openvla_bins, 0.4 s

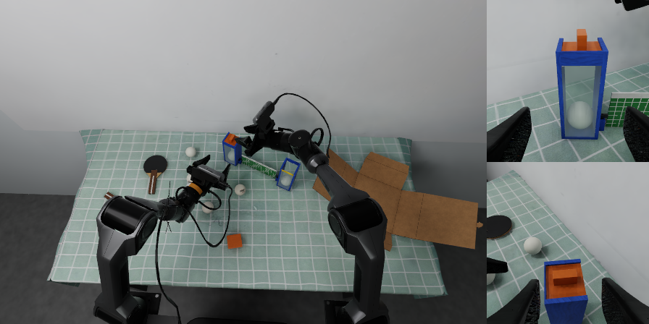R 0 -88 885, -73 -16 66, 54 -73 42, 46. L -86 4 928, 45 -67 60, 89 40 -22, 73. Camera 911, 0 -50 -87

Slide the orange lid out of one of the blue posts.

121 124 135 130 123 125 114 132 126 133 130 130 129 185
